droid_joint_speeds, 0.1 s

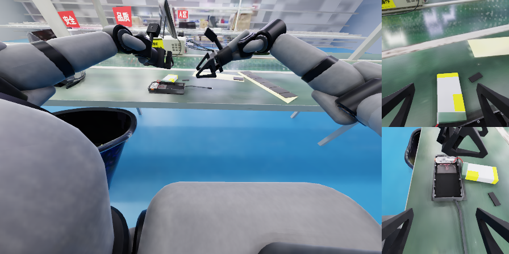R joints -65 38 -35 -97 45 38 -61, 558 21 95, 5 85 -53, 100 -6 0, 89. L joints -68 57 -45 -98 87 33 11, 655 187 101, 85 -30 -43, -33 -94 0, 89. Torso joints 320. Base. Camera 64 61 250, 71 -2 -71, 0 -100 2

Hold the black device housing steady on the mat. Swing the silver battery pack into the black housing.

[0.00, 0.00, 0.00, 0.00, 0.00, 0.00, 0.00, 0.01, 0.00, 0.00, 0.00, 0.00, 0.00, 0.00, 0.00, 0.01, 0.000, 0.008, 0.001, 0.00]
